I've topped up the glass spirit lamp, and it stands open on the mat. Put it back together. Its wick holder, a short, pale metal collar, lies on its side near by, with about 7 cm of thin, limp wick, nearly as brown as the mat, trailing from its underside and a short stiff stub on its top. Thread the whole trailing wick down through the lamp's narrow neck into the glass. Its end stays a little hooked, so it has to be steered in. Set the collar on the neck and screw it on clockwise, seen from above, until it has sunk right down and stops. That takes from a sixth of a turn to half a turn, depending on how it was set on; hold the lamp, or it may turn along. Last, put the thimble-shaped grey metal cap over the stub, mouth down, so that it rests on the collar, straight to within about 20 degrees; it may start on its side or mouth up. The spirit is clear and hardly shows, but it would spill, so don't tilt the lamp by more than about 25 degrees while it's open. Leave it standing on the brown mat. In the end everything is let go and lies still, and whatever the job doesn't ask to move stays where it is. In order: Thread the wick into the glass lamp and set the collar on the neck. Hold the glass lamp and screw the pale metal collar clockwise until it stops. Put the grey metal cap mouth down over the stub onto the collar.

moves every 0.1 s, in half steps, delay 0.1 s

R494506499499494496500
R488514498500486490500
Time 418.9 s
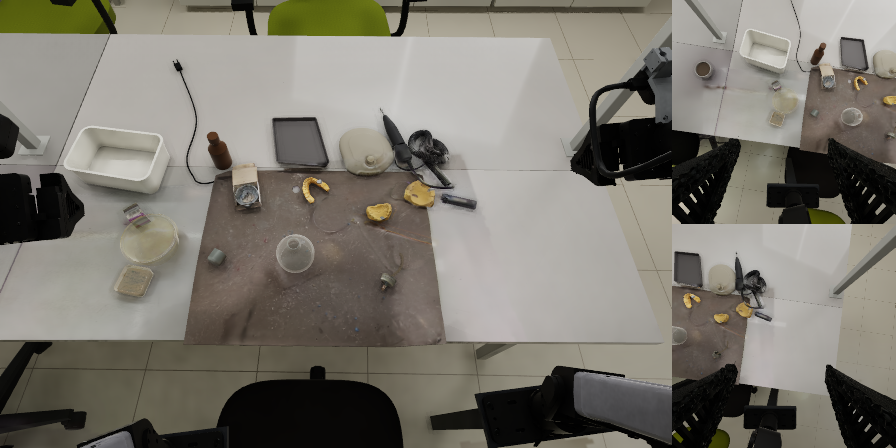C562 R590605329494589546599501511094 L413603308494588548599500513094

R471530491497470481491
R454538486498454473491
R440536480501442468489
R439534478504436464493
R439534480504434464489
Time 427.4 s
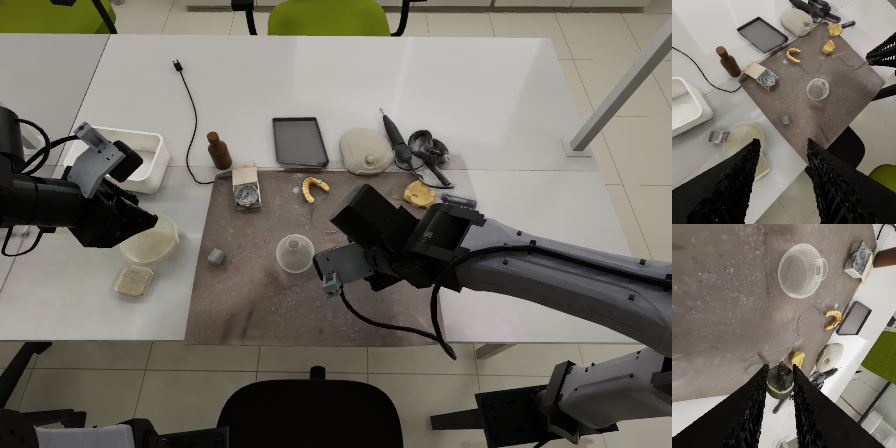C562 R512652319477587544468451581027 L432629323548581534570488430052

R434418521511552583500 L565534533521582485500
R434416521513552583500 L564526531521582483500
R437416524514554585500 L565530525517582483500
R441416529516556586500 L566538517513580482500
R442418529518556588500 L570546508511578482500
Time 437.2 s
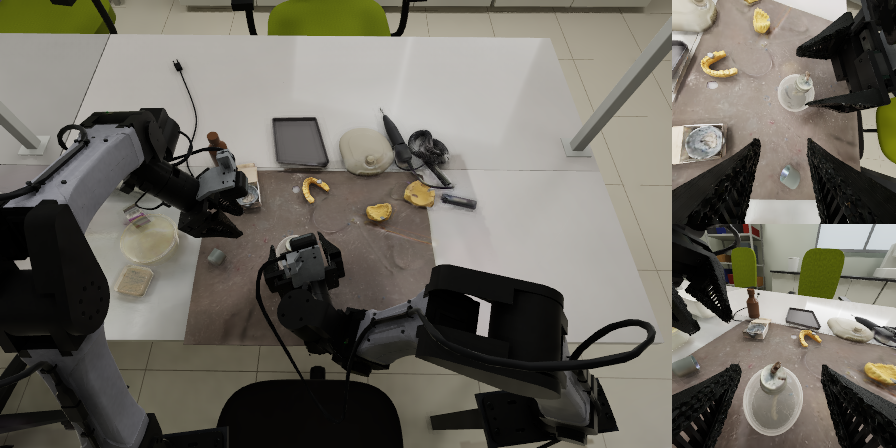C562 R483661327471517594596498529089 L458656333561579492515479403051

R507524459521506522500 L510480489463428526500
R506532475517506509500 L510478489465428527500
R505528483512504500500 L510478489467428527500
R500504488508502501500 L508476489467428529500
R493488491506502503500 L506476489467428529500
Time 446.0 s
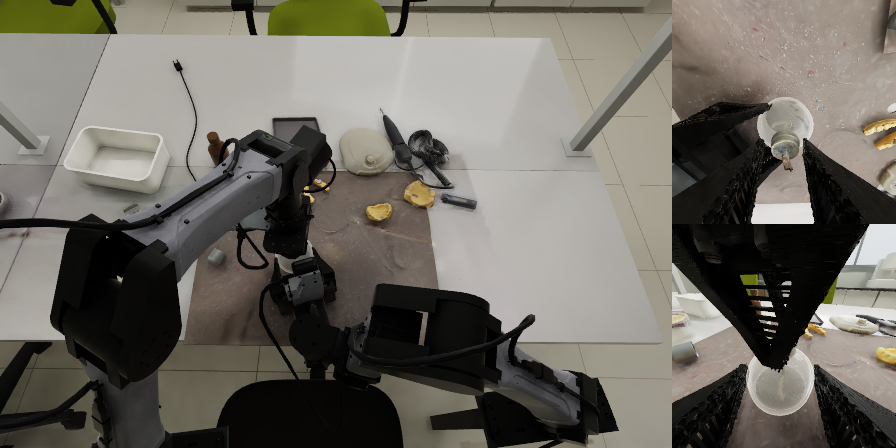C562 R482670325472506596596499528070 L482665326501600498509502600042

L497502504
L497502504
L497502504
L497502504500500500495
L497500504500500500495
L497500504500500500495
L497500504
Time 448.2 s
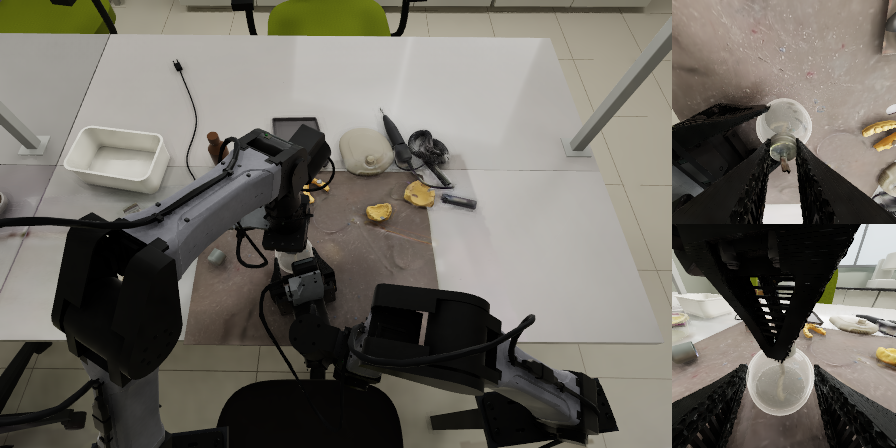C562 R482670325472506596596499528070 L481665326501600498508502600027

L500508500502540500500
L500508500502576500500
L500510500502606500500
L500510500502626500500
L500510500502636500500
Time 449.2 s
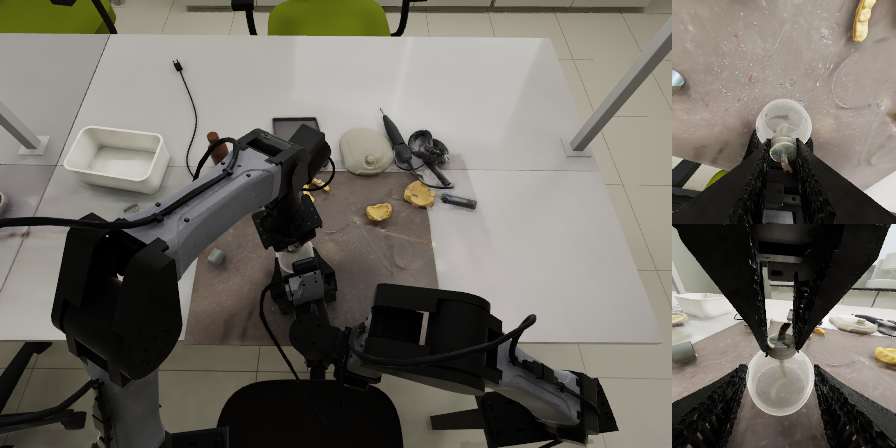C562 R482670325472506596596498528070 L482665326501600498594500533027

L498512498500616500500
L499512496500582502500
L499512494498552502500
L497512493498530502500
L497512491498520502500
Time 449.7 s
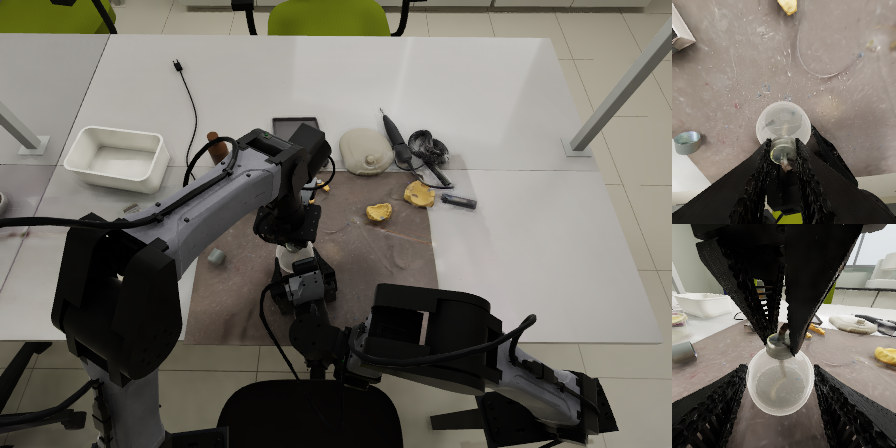C562 R482670325472506596596498528070 L482665327501600499598499482027

L497512491498514502500
L497512491496510501500
L497512491496508501500
L497510491
L497510491
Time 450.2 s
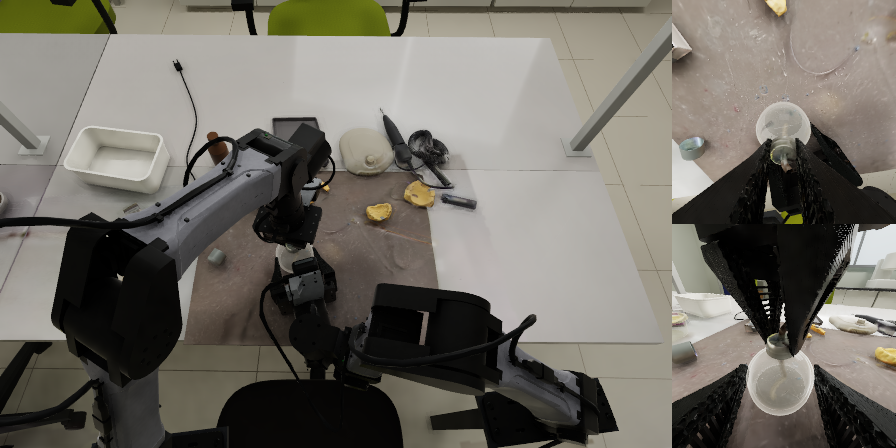C562 R482670325472506596596498528070 L482665327501600500597499475027

L497510491
L497510491
L497510491
L497510491
R500492500 L497504491496496501514
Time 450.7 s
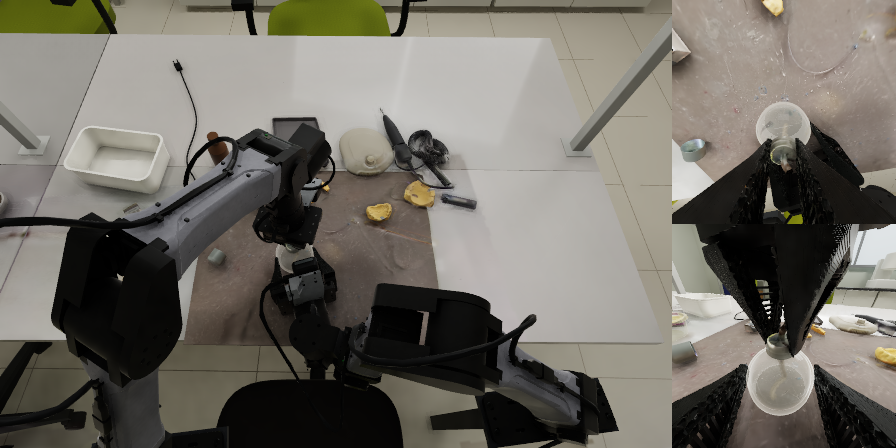C562 R482670325472506596596498528070 L482665327501600500596499473027

R500484500 L497500491496496501514
R500484500 L497496491496494501508
R500486502 L501488496498494500500
R500486502 L504474501500494498500
R500486500 L508458503501492496500
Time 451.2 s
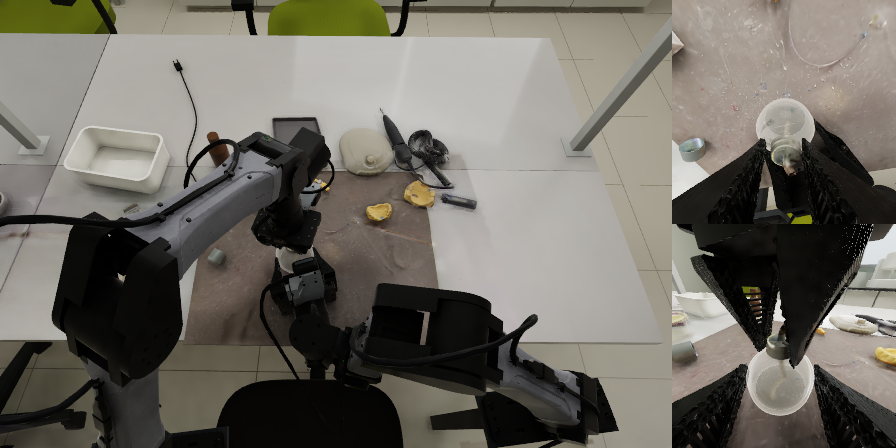C562 R482670325472507596596498528070 L481666326500600498596500471040

R498486500 L497446506512494486500
R498486500 L488436512525494472500
R498486502502500502520 L466440509539496458509
R500488502501502504520 L452442508549498447508
R506492503501504504513 L438446510560502445509
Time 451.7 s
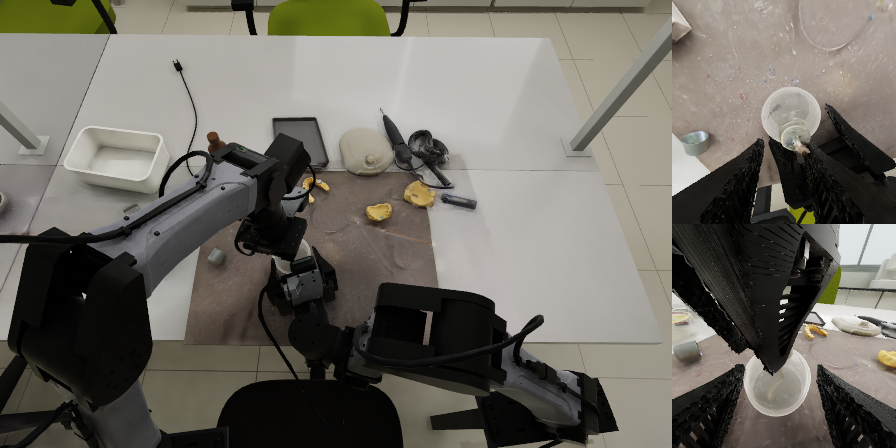C562 R481669325470507595595498530083 L473665321506600501595495471046

R508498501 L446444521569508440505
R518504487500508500500 L440442520580514444506
R536508480501514496500 L413444512584514457500
R547516459496514487500 L399446510592516471500
R541518436493508481500 L421434525606524475500
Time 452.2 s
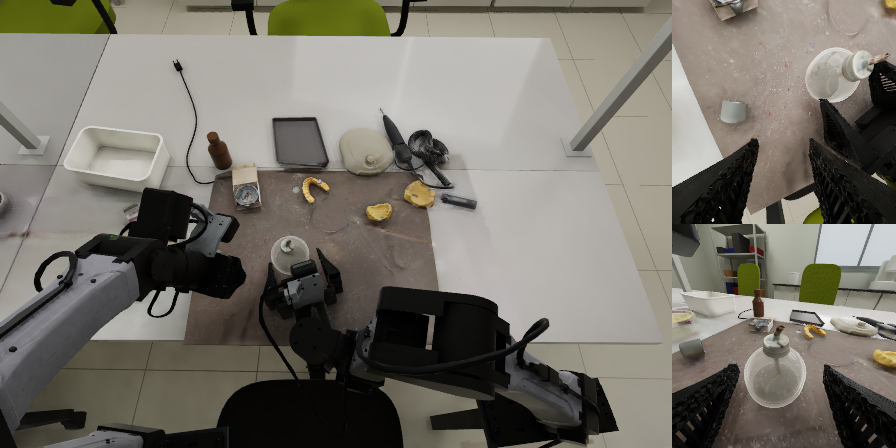C562 R483669323471508595595495529090 L452667311531590529592479467056

R525516433481502481500 L435430552611526488500
R519518446471502481500 L438432569611524500500
R512504474472504497500 L472448585594520506500
R509498485476506510500 L499460593580516509500
R506514491485506508500 L521472579552514503500
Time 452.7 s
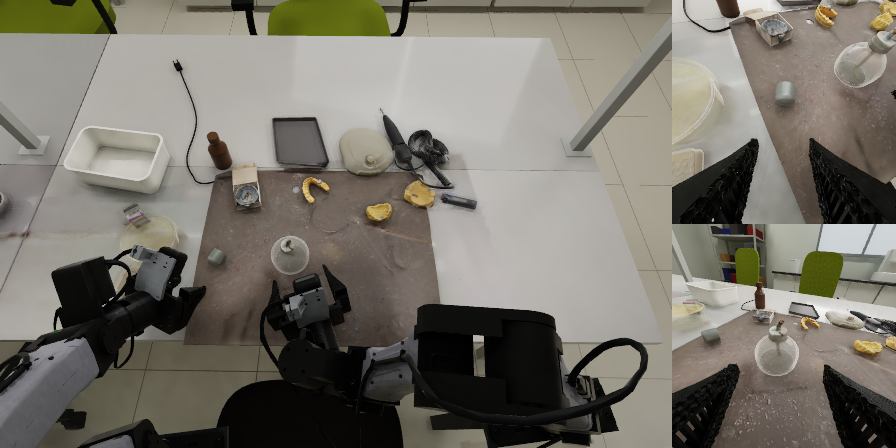C562 R485664313472519594596497529090 L436673311535569563590494456056

R501522492489502502500 L529476559535512496500
R497520491492500501500 L520456552529506495500
R495514493 L513450547528504492500
R493512493 L509446542526502492500
R493510493 L508450538524502492500
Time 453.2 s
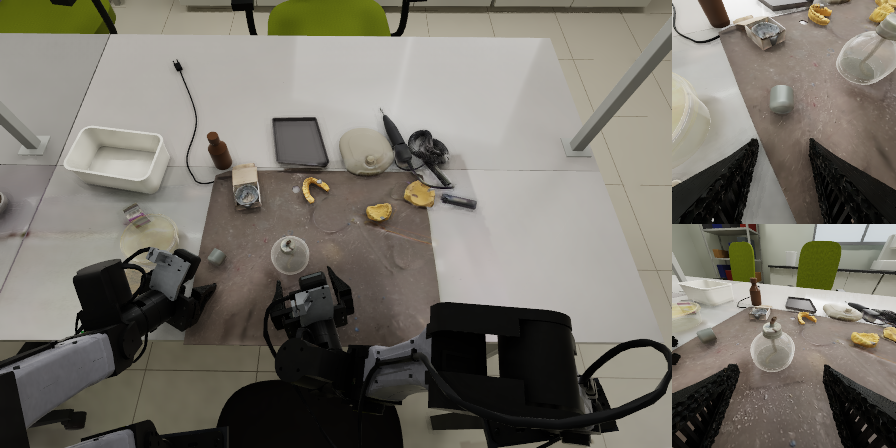C562 R487666313473522594596498528090 L439676314537566565588498452056

R491506492 L509452534520502491500
R491504494 L511454532520502491500
R492502499 L509458530518502491500
R494502501 L508462528515502492500
R498502500 L505470521511502496500
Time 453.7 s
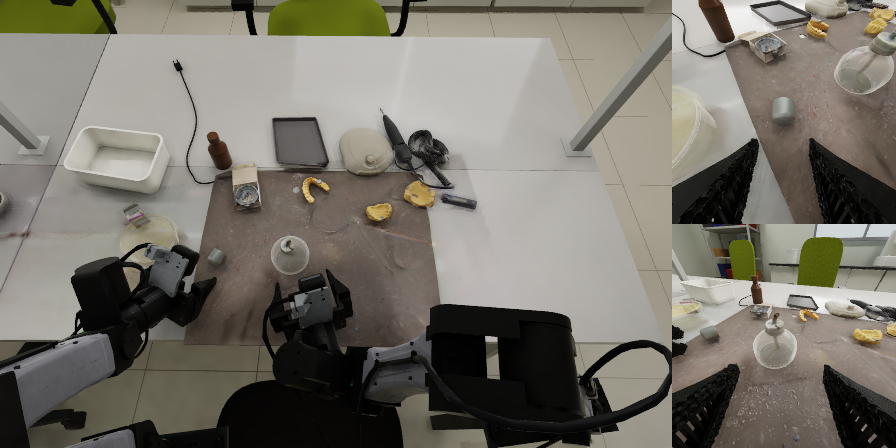C562 R486666312473523593596500528090 L439674316539562568587498452056

R500504500 L501478516508500499500
R500504500 L500482512
L496488510
L495492505
L495496503
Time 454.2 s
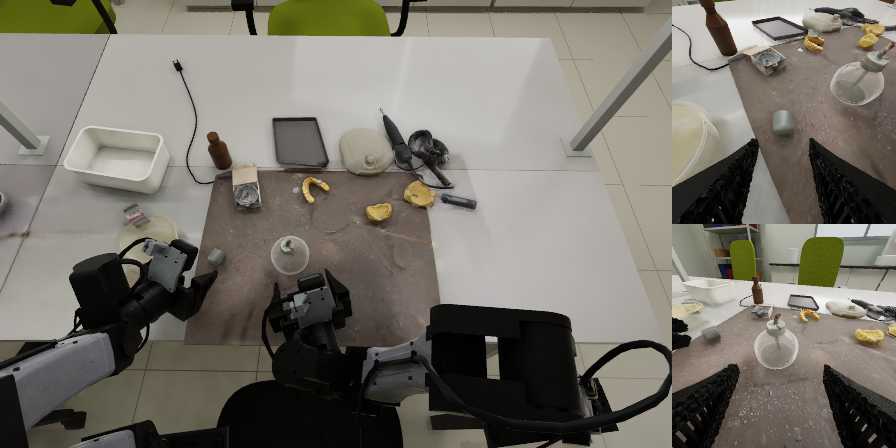C562 R486666312472523593596500528090 L440671318541558570587499451056

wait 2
L498504500
L498504498
L498504498
L498504498
L498504498
L498504498
L498504498
hold
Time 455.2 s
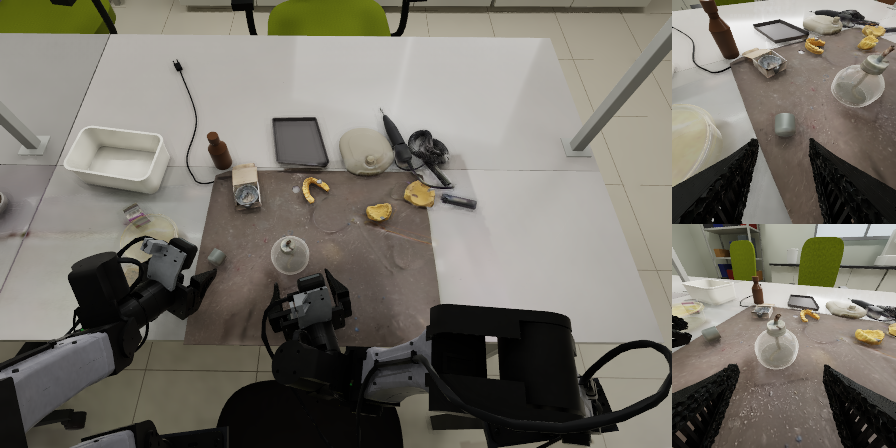C562 R486666312472523593596500528090 L440670318540558571587500451056

hold
hold
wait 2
L505502519506498503500
L508502540513496506500
L516514547509496506500
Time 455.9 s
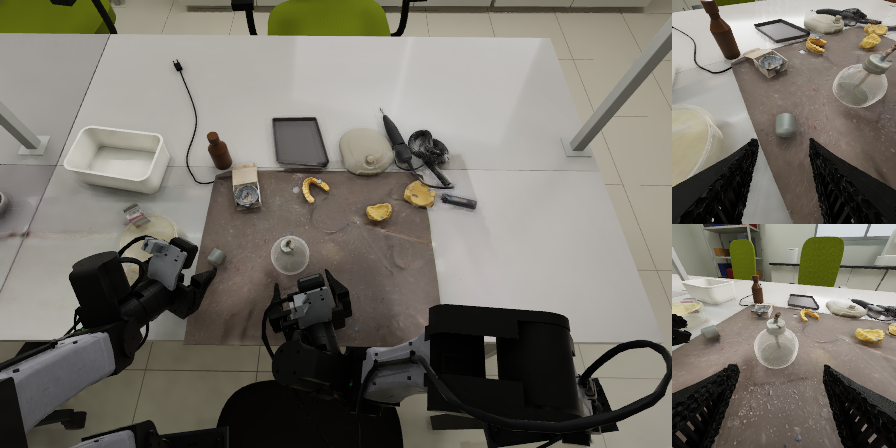C562 R486667312472523593596500528090 L441670320539557572587502451056

L520528548506496501500
L516526539500496498500
L511520530499496496500
L502506523
L499502516
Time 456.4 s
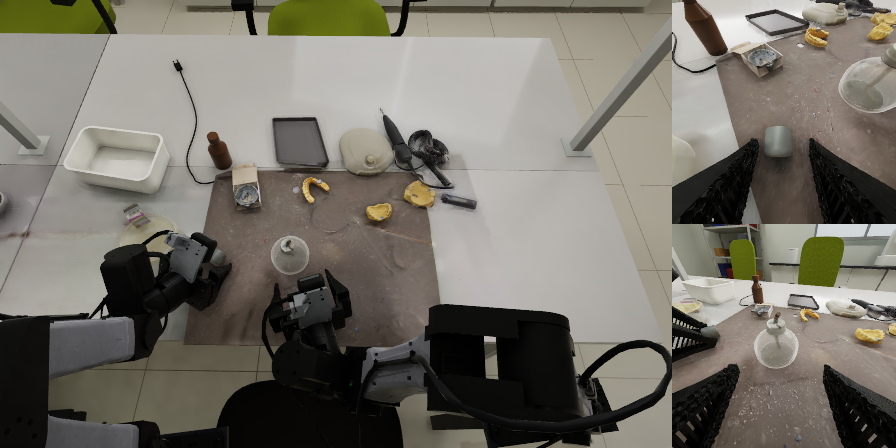C562 R486667312472523593596500528090 L445676324539559570587501450056

L498504512502498498495
L498504510502498500495
L499502508500498500490
L499498506502498500490
L499498504500500500490
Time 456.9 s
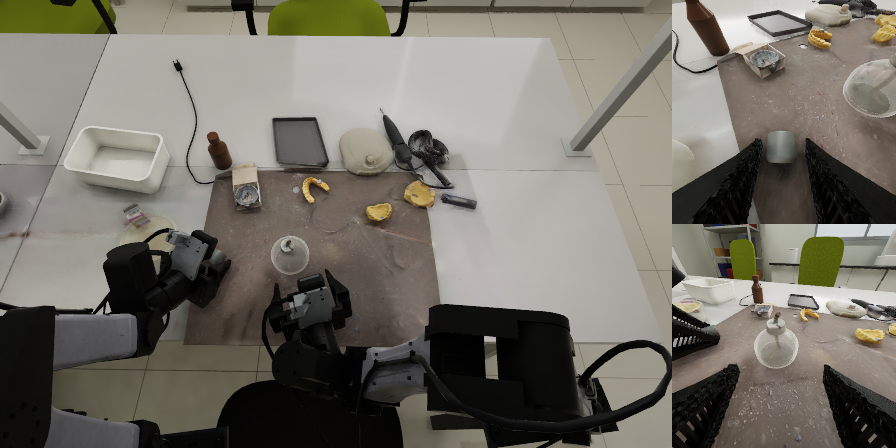C562 R486667312472523593596500528090 L445676325539558571588501452046

L500502500500500500490
L500504498498500500490
L501504496498500500490
L501504496498500500490
L501502496498500500490
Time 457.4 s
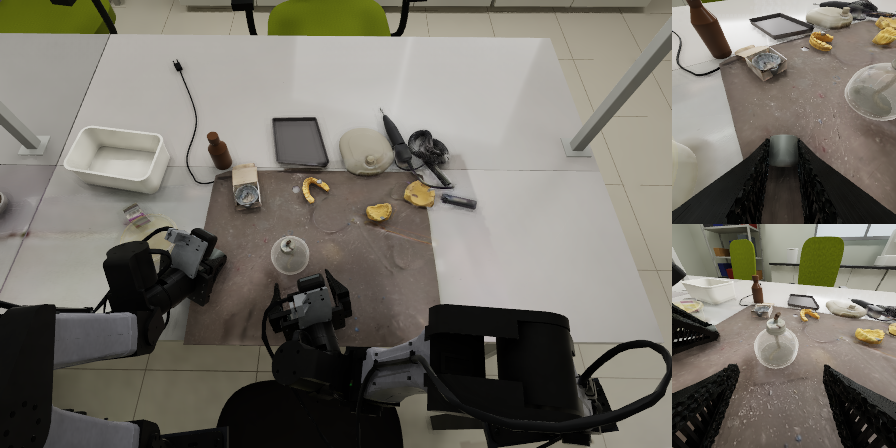C562 R486667312472523593596500528090 L445676326538558572588502452028

L501502496498500500490
L500502498498500500495
L500502498498500500495
L501502496498500500495
L501502496500500500505
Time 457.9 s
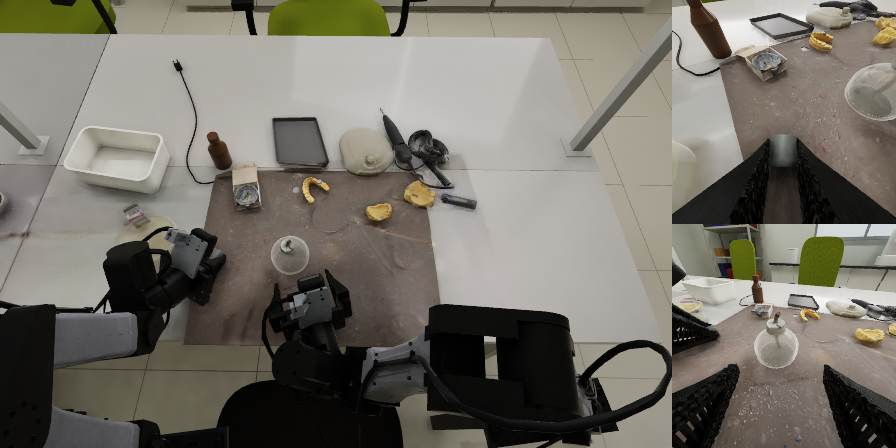C562 R486667312472523593596500528090 L445676326538558572588502452027

hold
hold
hold
hold
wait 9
L498508486482496499500
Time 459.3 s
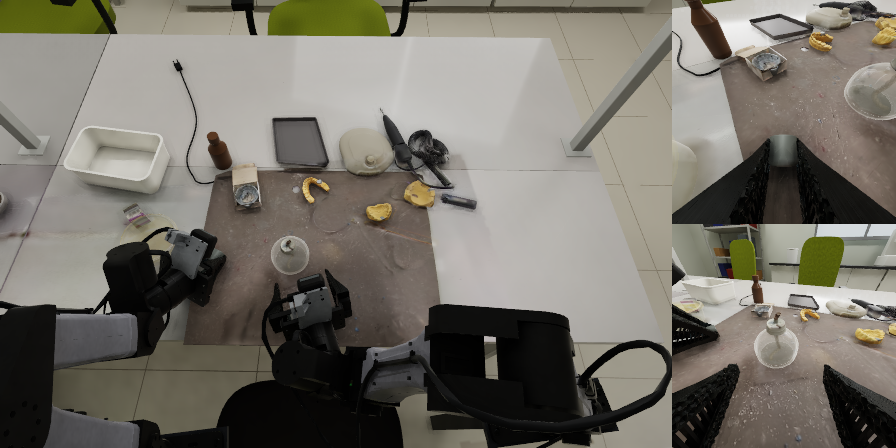C562 R486667312472523593596500528090 L445676326538558572588502452027

L497512471468492499500
L495490467454482498500
L495468469444472497500
L505450481442464494500
L512446486440458492500
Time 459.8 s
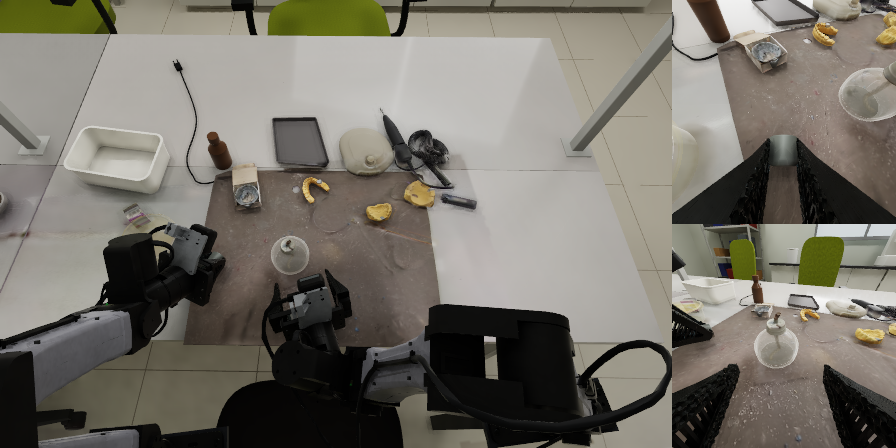C562 R486667312472523593596500528090 L445672323534568565591494459027

L522460479435454489500
L523468473433450487500
L525468472433448487500
L527470474431448487500
L529478472429448486500
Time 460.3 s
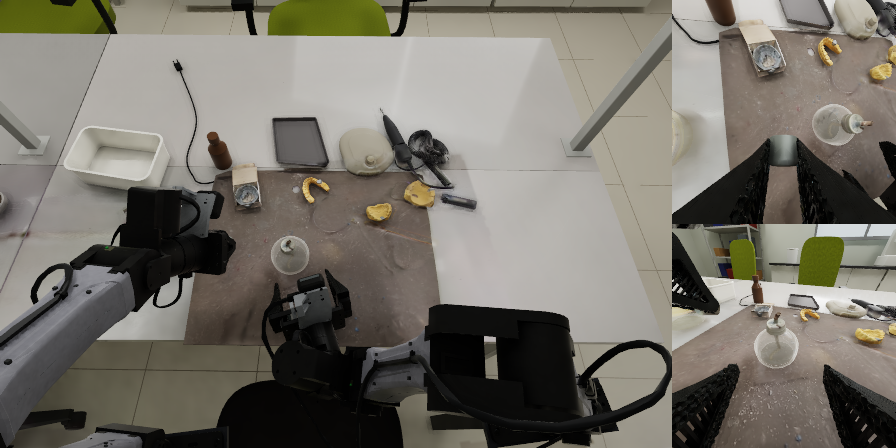C562 R486667312472523593596500528090 L453660325527583548596477485027

L529480470429450486500
L532480467429450486500
L534476469430450484500
L537478470430450484500
L540478466428452482500
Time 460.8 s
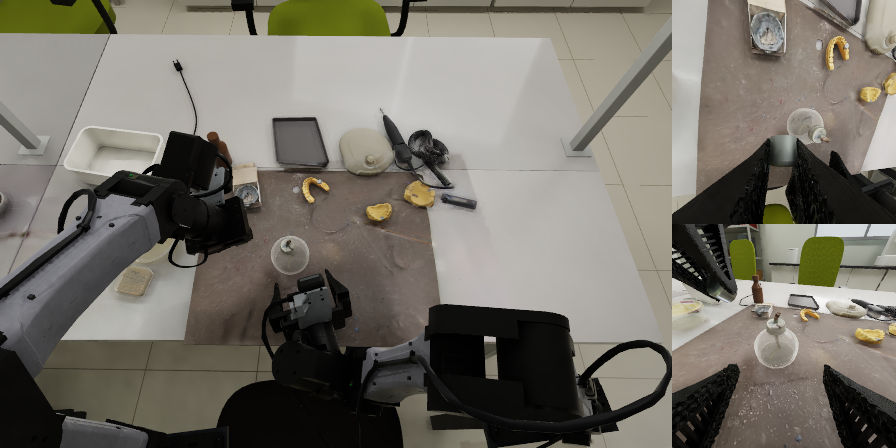C562 R486667312472523593596500528090 L463654326526594521591469526027

L547480463426452482500
L551480464426454480500
L553484462426454480500
L553486462426454480500
L552490466426454482500
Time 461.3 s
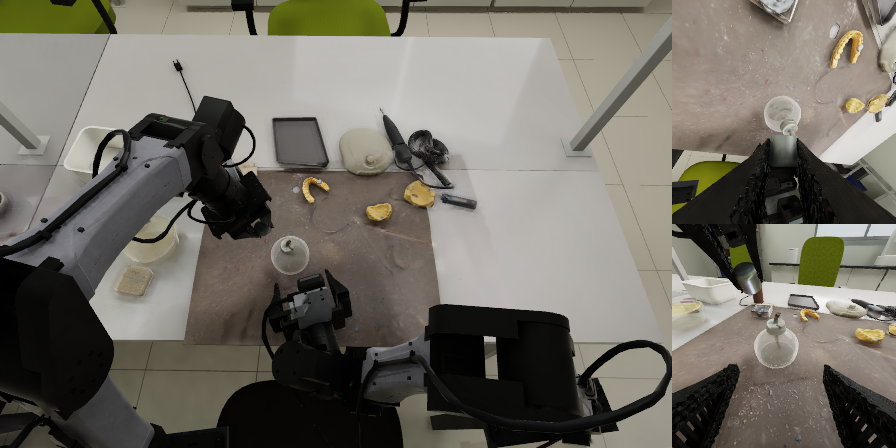C562 R486667312472523593596500528090 L471652328534594499578472556027

L552492470426454482500
L543502473434460485500
L535510473441464486500
L519512471455474492500
L508512475466482496500
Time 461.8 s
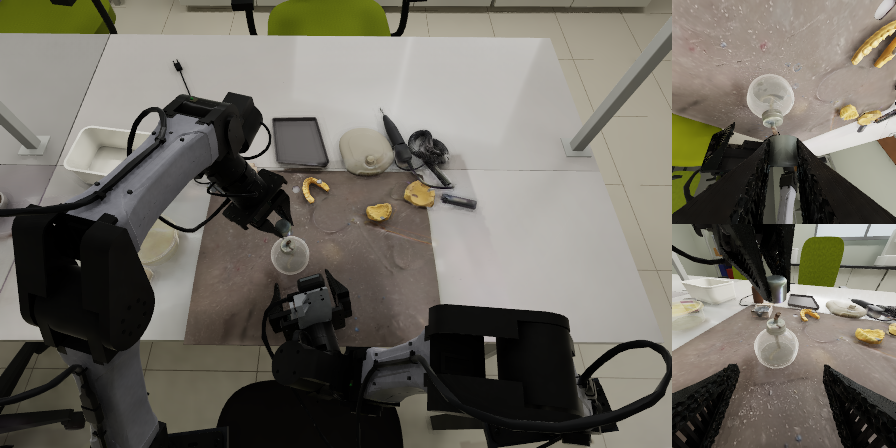C562 R486667312472523593596500528090 L480655328545587481559487580027

L502502478474488498500
L502498478478494496500
L499496480480496497500
L500496478482498497500
L499496480482498497500
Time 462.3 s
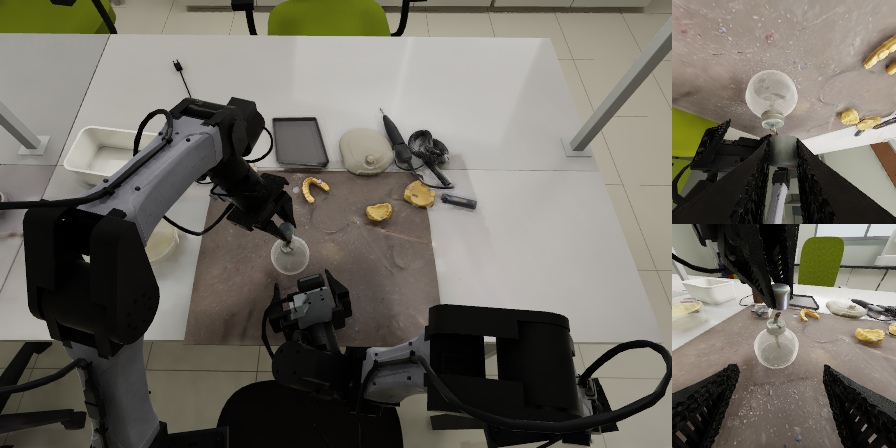C562 R486667312472523593596500528090 L481656328546586478555491583027

L500496478482498499500
L499494480484498499500
L499492482488498500500
L498492486492498501500
L497496491
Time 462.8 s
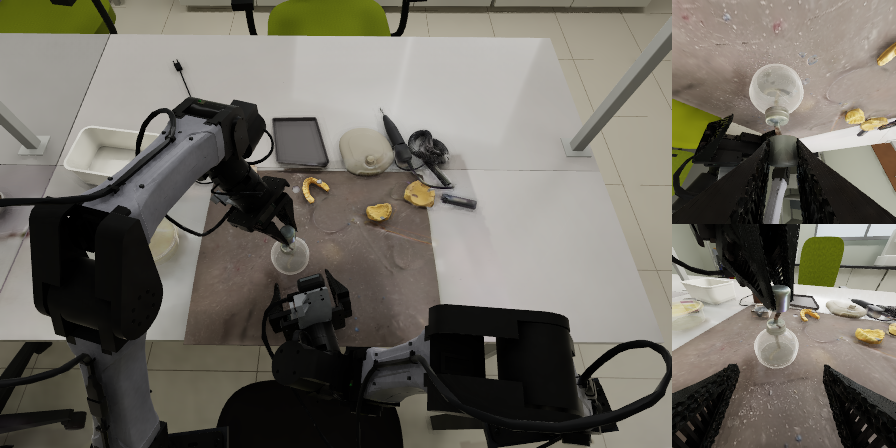C562 R486667312472523593596500528090 L481656326547584473554496584027

L497498495
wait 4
L498506502500500500500
L496512499498500502500
L496520499496500501500
L496528499494500501500
L496532499491500503500
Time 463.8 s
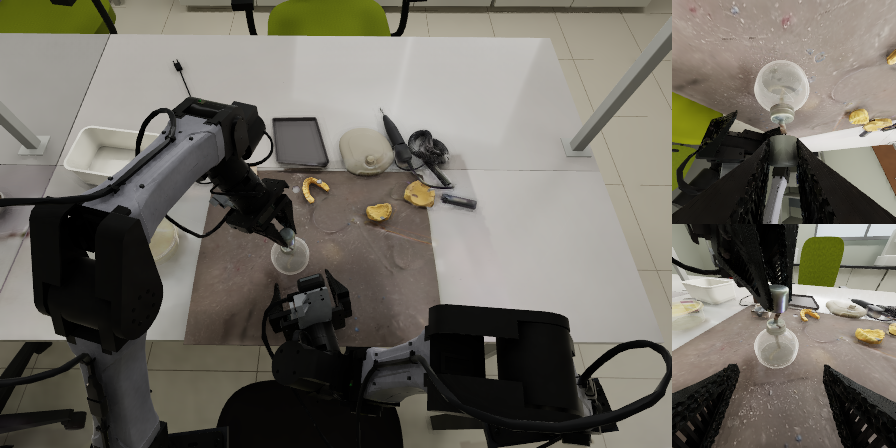C562 R486667312472523593596500528090 L481656325547583471554498584027

L496532501491500503500
L496528501494500501500
L498520502
L497516504498500502500
L497516504
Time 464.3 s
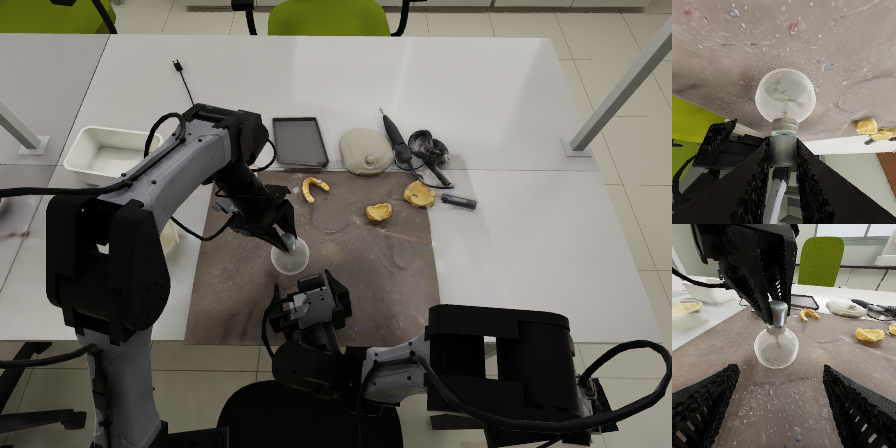C562 R486667312472523593596500528090 L481660324546583468554503584027

L497516504
L497512504
L497510504
L497510504
L497510504
L497510504
L497510504
L497510504
L497508504
L497508504
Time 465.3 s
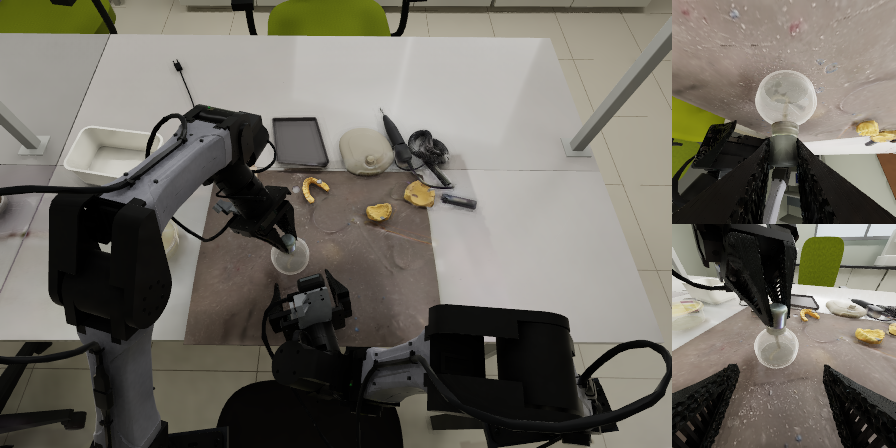C562 R486667312472523593596500528090 L481661324546582467554504584027

L497508504
L497508504
L497508504
L498508502
L498504502
hold
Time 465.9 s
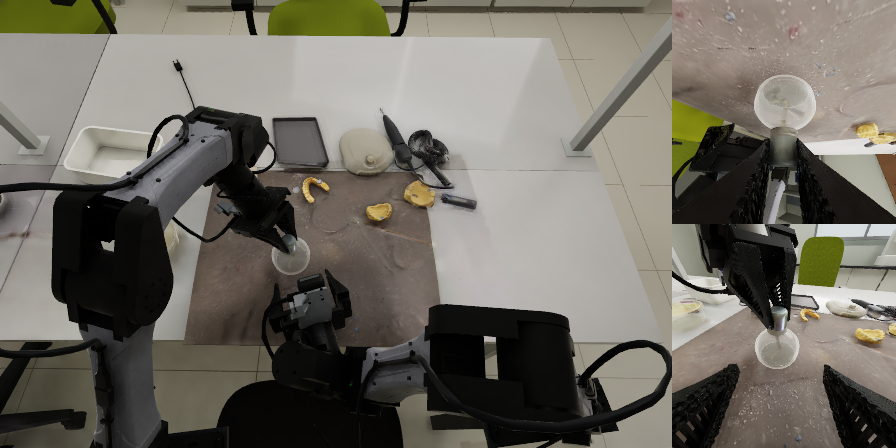C562 R486667312472523593596500528090 L481662325547582466553504584027

hold
L498498500500500500530
L498498500500500500530
L500496498498500500517
L501492496
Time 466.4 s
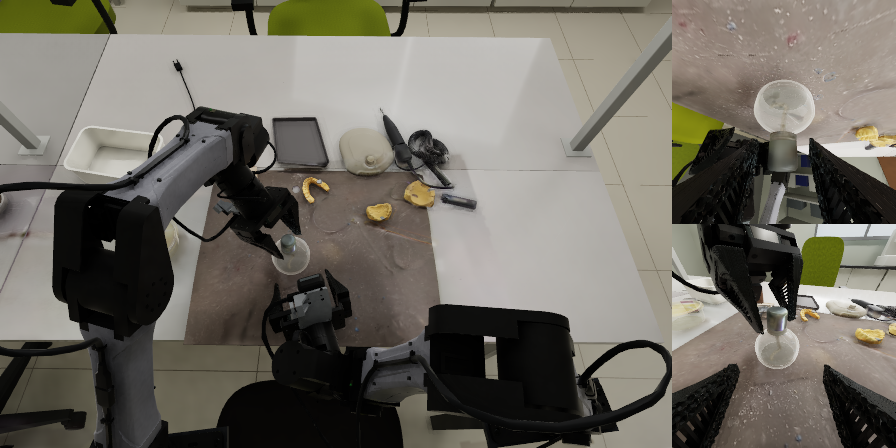C562 R486667312472523593596500528090 L480663325545583467554504584056

L501492496
L503492496
L498482500502498498500
L493472503505496497500
L482446511513494494507
L472422520521490493507
L470406521526490492506
L472396520530490493500
L484410513526494492500
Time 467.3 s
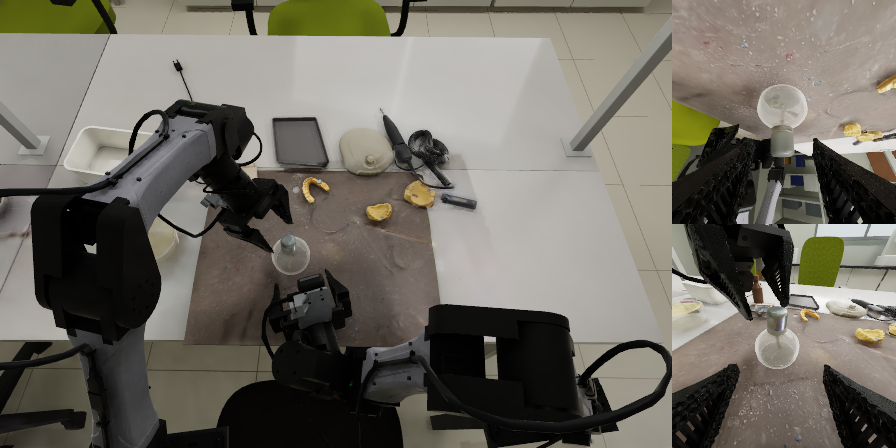C562 R486667312472523593596500528090 L476658328548584474549499587064

L488428508519496495500
L495448505513498496500
L500456502511500496500
L500460498509500495500
L500460498509500495500
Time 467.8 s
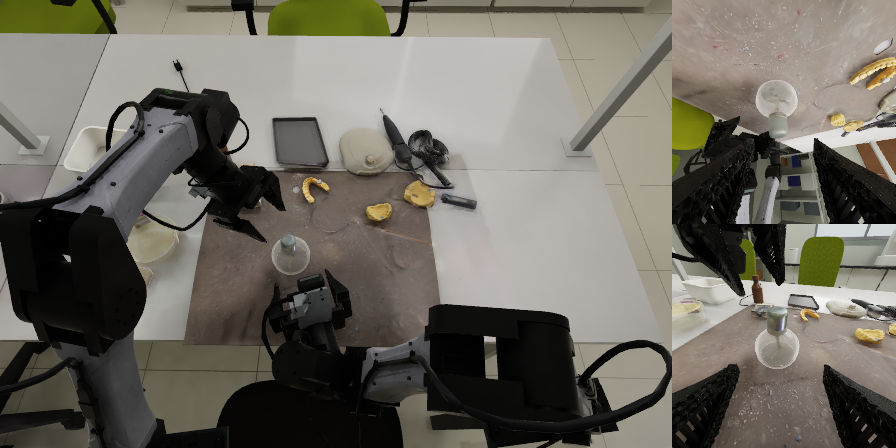C562 R486667312472523593596500528090 L474652330549585480547493588064

L500460498509500495500
L500460498509500495500
L500464498509500495500
L502472500507500497500
L504486501
L504498501
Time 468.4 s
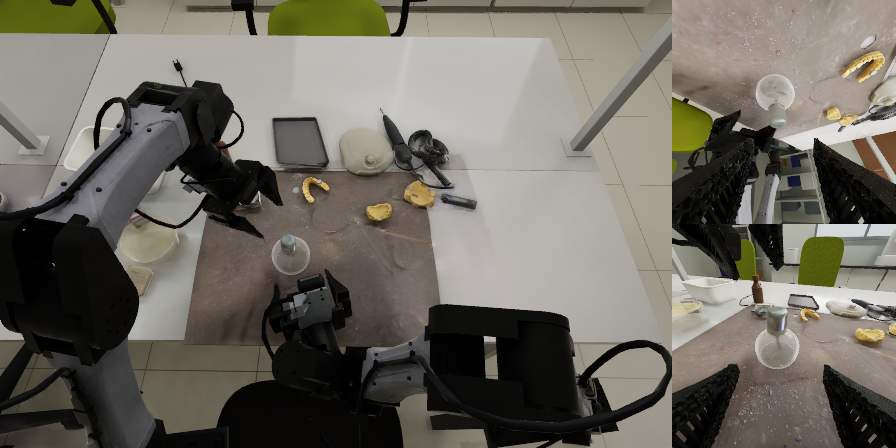C562 R486667312472523593596500528090 L473647330550585484547489588064

L502504498
L502506498
L502506498
L502506500
L502506500
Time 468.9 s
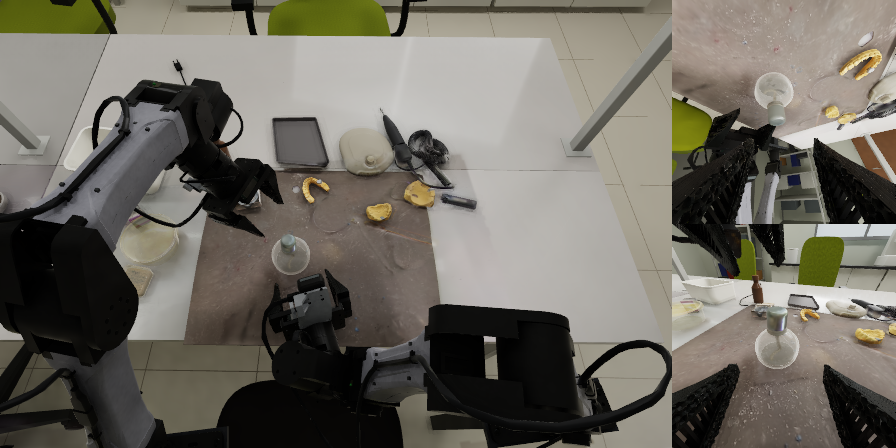C562 R486667312472523593596500528090 L474647330551585484547488588064

L500506500
L500506500
L500506500
L500504500
L500506500
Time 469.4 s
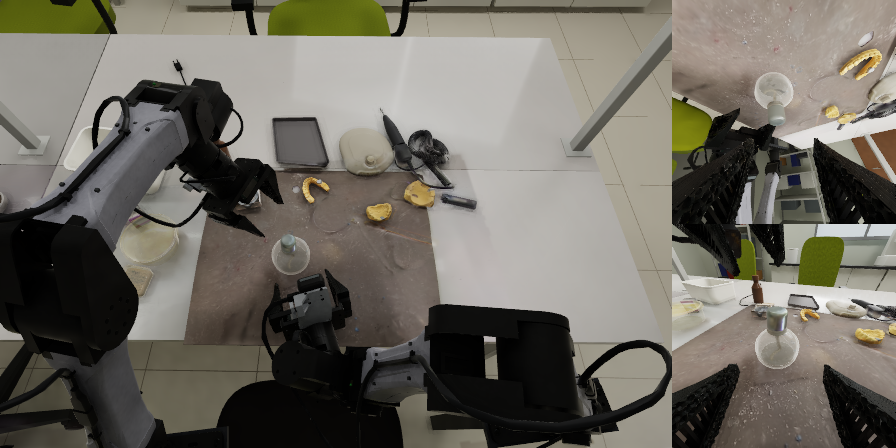C562 R486667312472523593596500528090 L474647330551585484547488588064

L500504500
L500504500
L500504500
L500504500
L500504500
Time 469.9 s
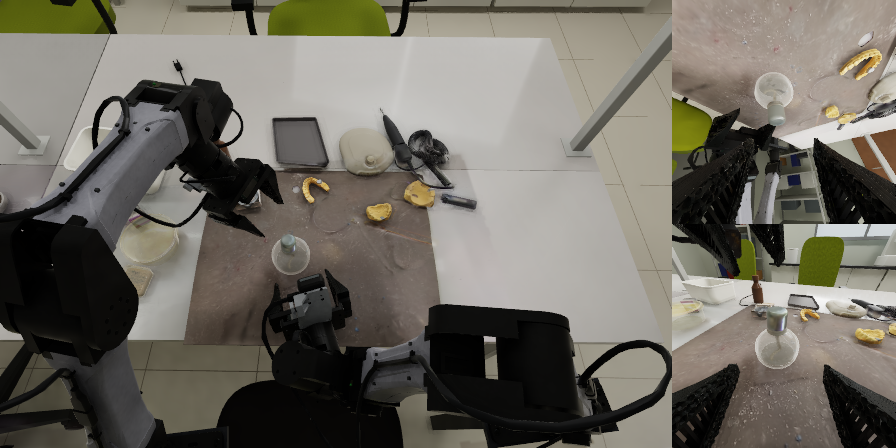C562 R486667312472523593596500528090 L474647330551585484547488588064

L500504500
L500504500
L500504500
L500504500
done
